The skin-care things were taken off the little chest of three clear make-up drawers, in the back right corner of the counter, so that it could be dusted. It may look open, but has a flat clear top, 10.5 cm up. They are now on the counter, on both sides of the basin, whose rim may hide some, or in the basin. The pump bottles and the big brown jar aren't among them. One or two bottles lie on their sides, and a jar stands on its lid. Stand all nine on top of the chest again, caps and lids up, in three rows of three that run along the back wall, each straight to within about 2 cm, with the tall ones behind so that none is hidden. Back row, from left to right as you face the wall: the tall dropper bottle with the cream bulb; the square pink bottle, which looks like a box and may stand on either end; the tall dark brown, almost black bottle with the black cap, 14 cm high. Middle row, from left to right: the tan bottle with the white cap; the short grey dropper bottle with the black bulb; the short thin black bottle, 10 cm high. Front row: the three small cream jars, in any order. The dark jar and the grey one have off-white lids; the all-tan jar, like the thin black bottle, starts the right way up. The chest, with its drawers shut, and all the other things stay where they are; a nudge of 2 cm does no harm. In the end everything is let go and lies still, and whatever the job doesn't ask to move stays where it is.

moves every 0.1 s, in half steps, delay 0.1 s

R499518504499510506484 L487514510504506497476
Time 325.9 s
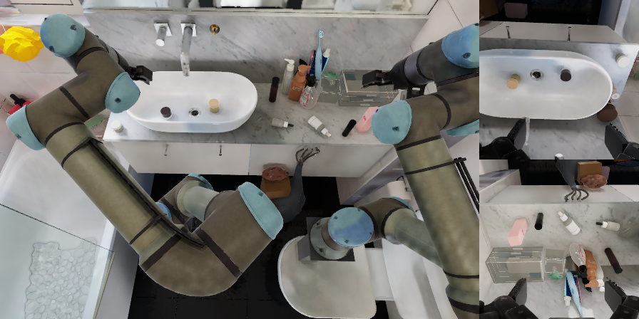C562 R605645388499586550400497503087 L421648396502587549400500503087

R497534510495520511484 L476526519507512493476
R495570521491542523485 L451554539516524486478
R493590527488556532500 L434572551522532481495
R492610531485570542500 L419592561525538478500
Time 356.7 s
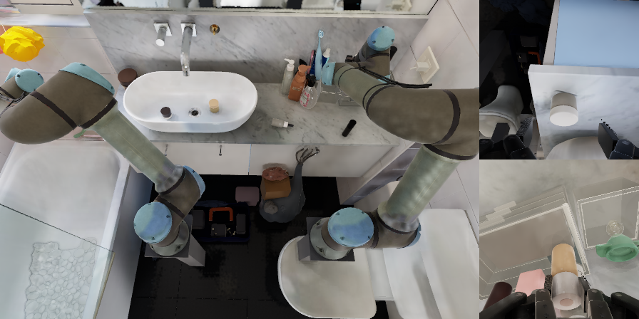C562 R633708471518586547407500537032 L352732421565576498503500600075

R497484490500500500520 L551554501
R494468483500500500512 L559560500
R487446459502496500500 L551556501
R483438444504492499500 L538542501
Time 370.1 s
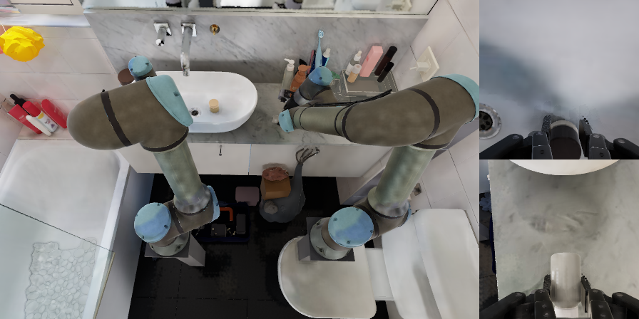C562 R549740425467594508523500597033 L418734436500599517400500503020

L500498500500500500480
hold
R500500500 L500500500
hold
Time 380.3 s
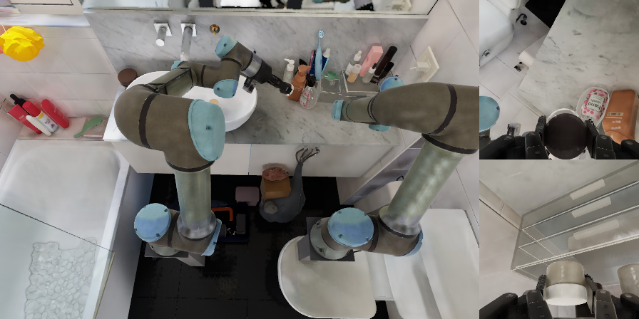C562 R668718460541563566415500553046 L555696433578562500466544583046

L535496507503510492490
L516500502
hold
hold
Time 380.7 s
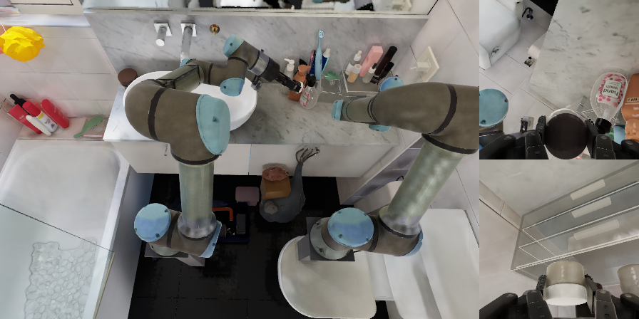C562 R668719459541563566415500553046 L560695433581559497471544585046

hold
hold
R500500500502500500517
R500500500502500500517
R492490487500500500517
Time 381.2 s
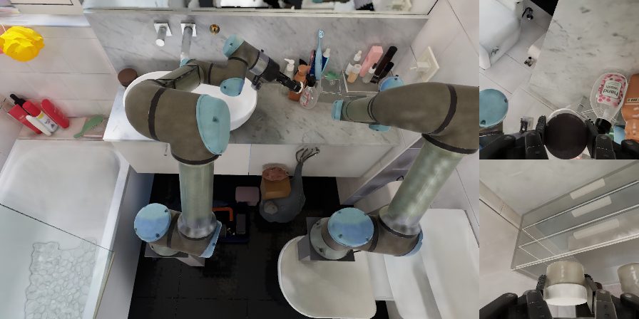C562 R668718460541562567415500553051 L560695433581559497471544585046

R484482474498500500512
R461454453501500506500
R444440439503502510500
R407438438506506533512
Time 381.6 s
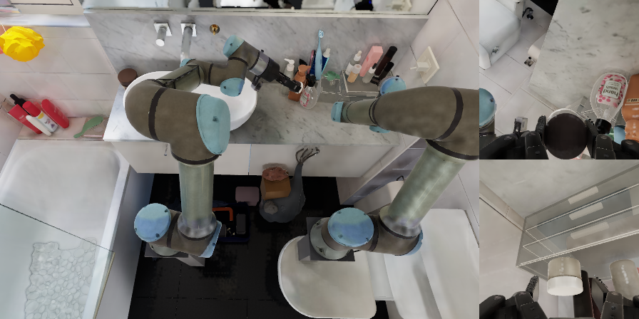C562 R662711452540563566415497553063 L560695433581559497471544585046

R382448447509510551511
R364458461509512569511
R359466470510512575500
R359472472507510582500
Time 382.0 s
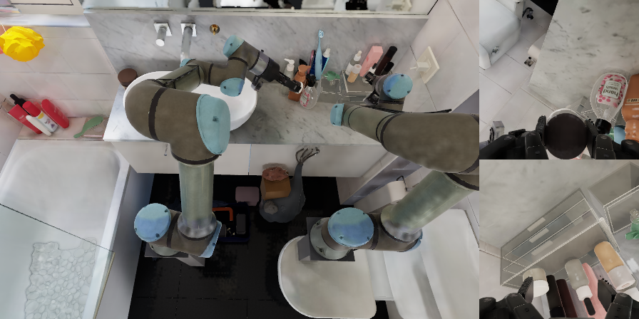C562 R639703444518571568427463558075 L560695433581559497471544585046

R361474470505508582500
R367474467499504585500
R369474467497502585500
R372474464493500588500
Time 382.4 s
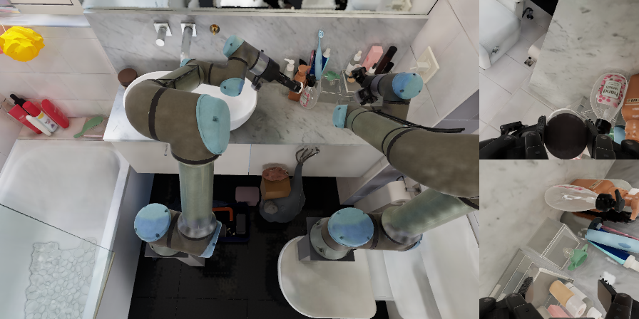C562 R614698438481570568459431560075 L560695433581559497471544585046

R374474462491498588500
R379476457487496588500
R379480455485496587500
R389482454483494583500
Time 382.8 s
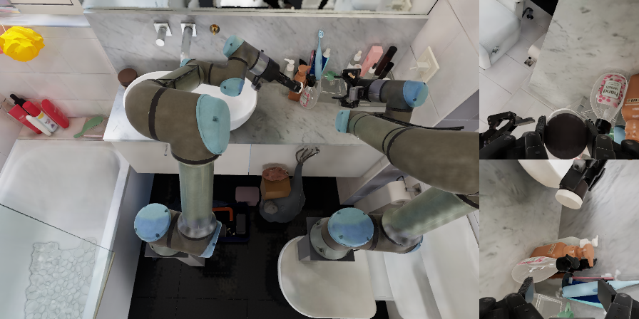C562 R591693431444553563500424565075 L560695433581559497471544585046

R395484455482494579500
R423488466485494558500
R444492475489496542500
R476496489494498519500
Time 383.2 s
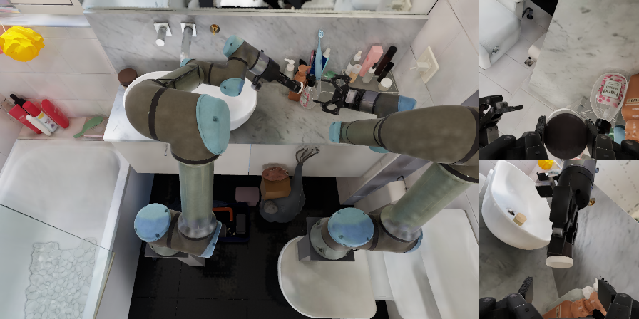C562 R575690425424532557527435572075 L560695433581559497471544585046

R489500493497498508500
hold
hold
hold
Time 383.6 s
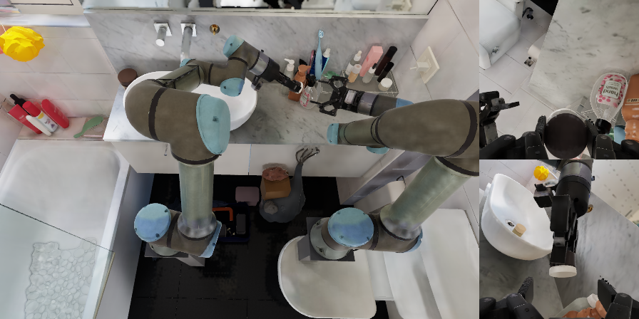C562 R574691424423530556529438573075 L560695433581559497471544585046

hold
R481506513
R465514523
R441524540
R434528547
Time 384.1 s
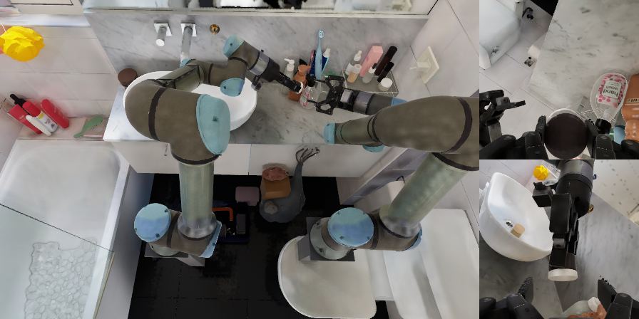C562 R569692427423530556529437572075 L560695433581559497471544585046

R439524544
R454520532
R470514520
R478512515
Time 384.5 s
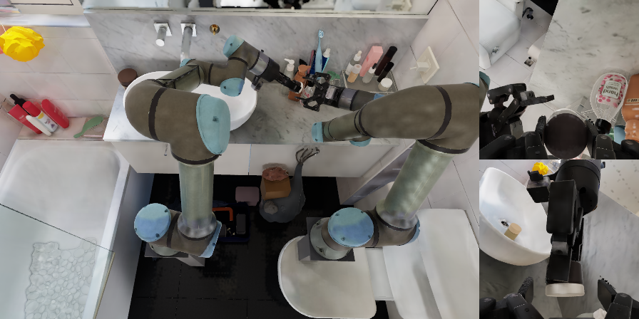C562 R559696434423530556529437572075 L560695433581559497471544585046

R489506508500500498460
R495504505500500500460
R498502500500500500460
R500502500500500500460
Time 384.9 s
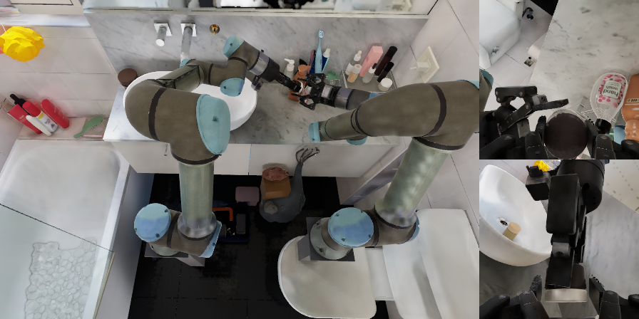C562 R558697435423530556529437572046 L560695433581559497471544585046

R500500500500500500460
R500500500500500500460
R500502500500500500460
hold
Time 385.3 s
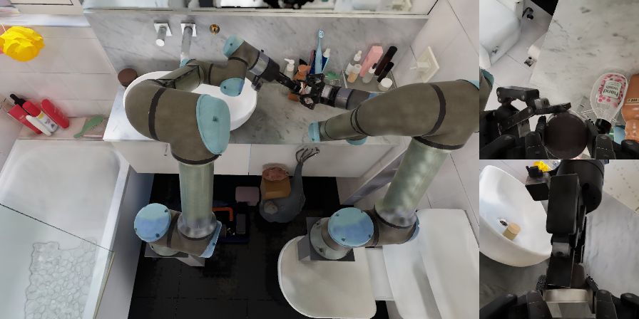C562 R558697435423530556528437572046 L560695433581559497471544585046

L498500500500500502529
L498500500500500502529
L484490502500500500529
L472476502500500500520
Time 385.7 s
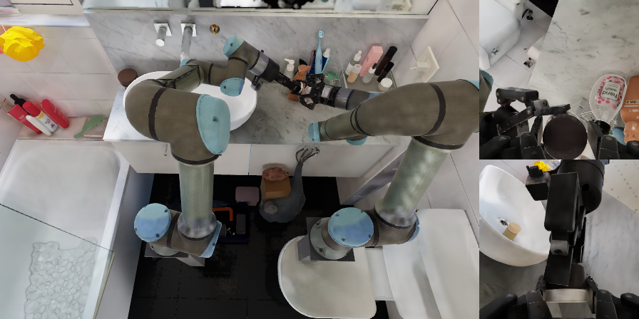C562 R558697435423530556528437572046 L559696433580560497471544585066

R517496494499500496490 L431460499500500500507
R537494489501500492490 L402452493
R574498498504500469490 L369450487
R597506514506498451490 L358456482
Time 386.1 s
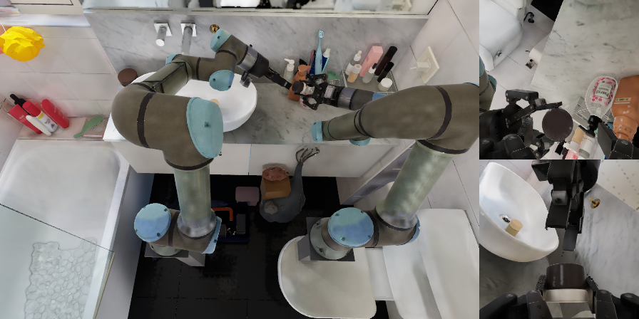C562 R564697434425535556524435572046 L544688432580560496471544585074

R621512528509498428490 L350462479
R626514534510498420490 L350466477
R628516536511498412490 L350468475
R628516536509498412490 L348470476
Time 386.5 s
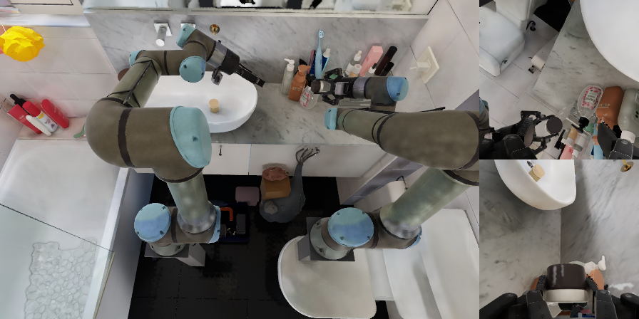C562 R587700440450564558489428569046 L516682428580559496471544585074

R624516536509496412490 L350470475
R624514536509496412490 L350468477
R622512534509496412490 L350468477
R624512534511498412490 L350468477
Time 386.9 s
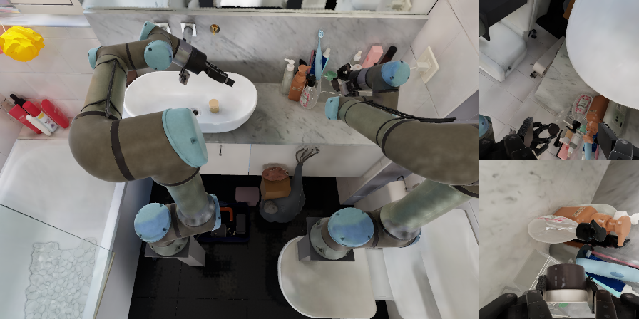C562 R610703446490578561449443565046 L488676424580559496471544585074

R624514536511498412490 L351470475
R626518538509498412490 L353470475
R626520538507498416490 L385476481
R626522538507496418490 L414482487
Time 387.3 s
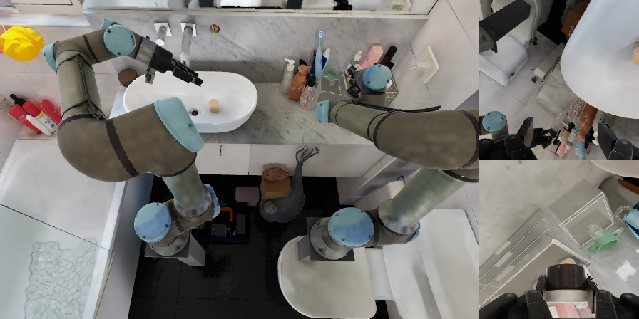C562 R634706453532568566425475561046 L462671420580560497471544585074

R605528535506498437490 L459494493
R587532531504498453490 L481498496
R550540524501500478490
R529548518501500490490
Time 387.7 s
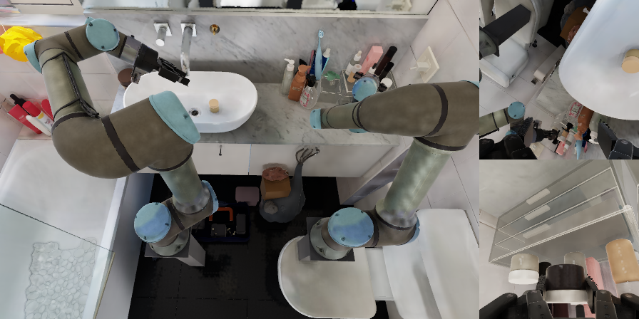C562 R650712459551552569420500559046 L457670419580560497471544585074

R507540509
R505530505
R500514502
R500508500
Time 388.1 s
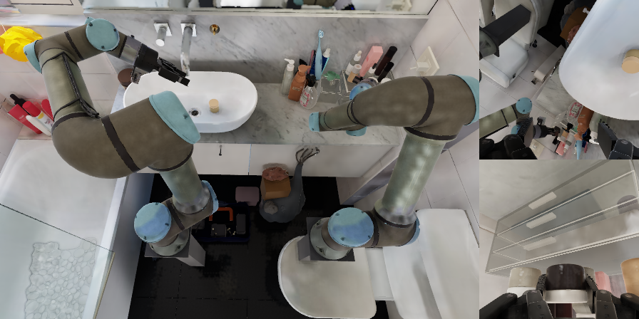C562 R651718460551552569420500560046 L457670419580560497471544585074

hold
hold
R500498500500500500518
R500498500500500500518
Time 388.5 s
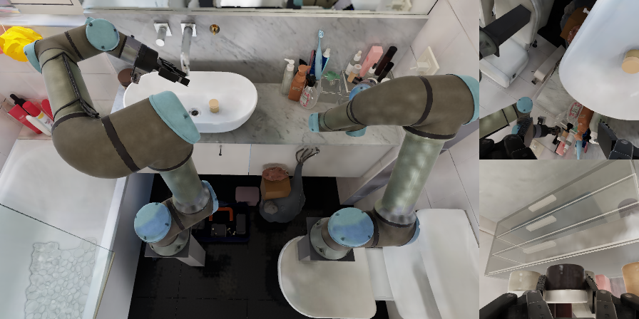C562 R651718460551552569420500560046 L457670419580560497471544585074

R490490487500500500518
R481480476500500500512
R454462454498498500500
R436450440498494500500
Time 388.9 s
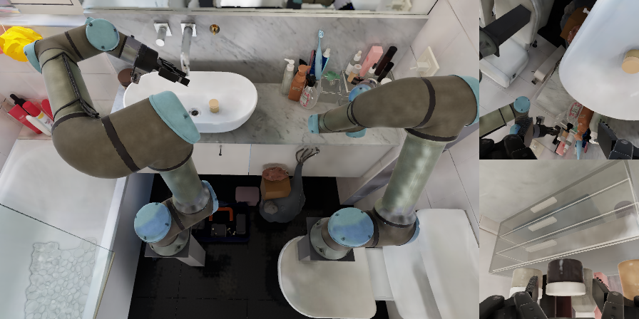C562 R648715456551552569420500560064 L457670419580560497471544585074

R398444443494484499512
R377450458492474499512
R352458477488466500511
R347464484486462500500
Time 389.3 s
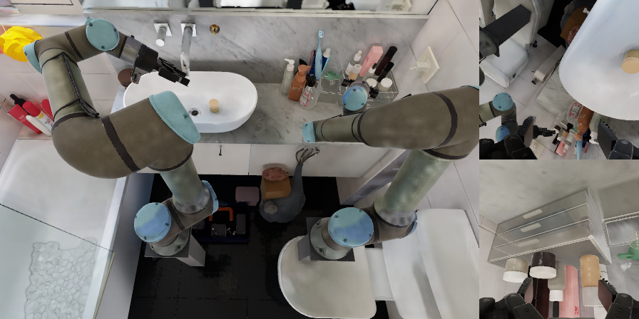C562 R627706448541555572412503548076 L457670419580560497471544585074

R341472491486458498500
R341476491486456498500
R340486493484456498500
R338490493484456498500
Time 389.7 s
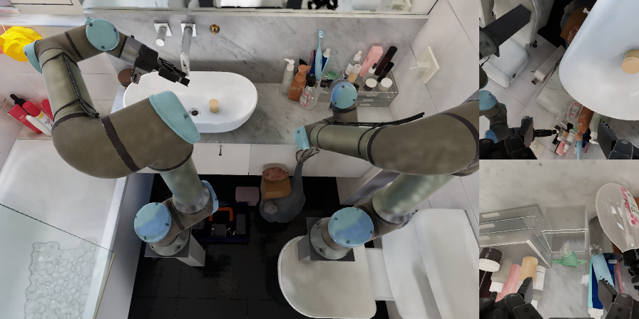C562 R598702446522562575403508522076 L457670419580560497471544585074

R338498493484456498500
R339502491484454498500
R339508489484454498500
R339510489484454498500
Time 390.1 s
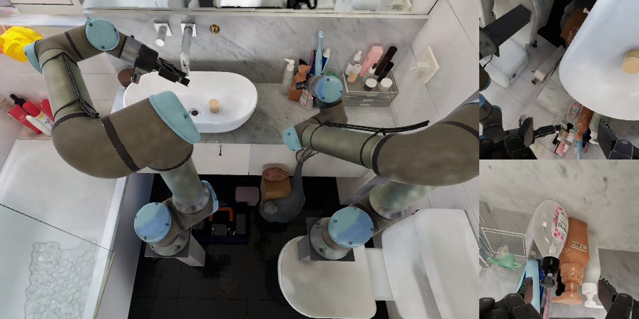C562 R568702444501570571401510492076 L457670419580560497471544585074

R337514489483454496500
R339516491483452496500
R339520491483452496500
R341524491484454498500
